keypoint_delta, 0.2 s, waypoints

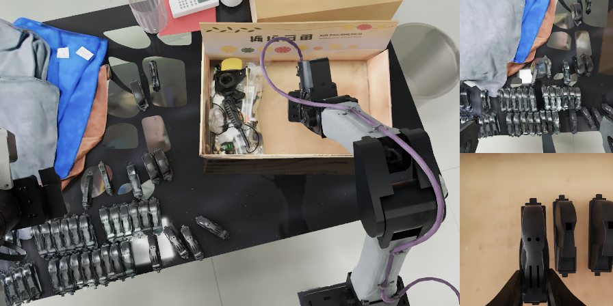R 176 950 390, 1 89 46, 100 -2 1, 17. L -303 641 127, -9 88 47, 98 -1 21, 90. Camera 1005, 0 96 27, 100 0 0

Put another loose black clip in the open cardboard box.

R498496505499495507490497508 L500500500
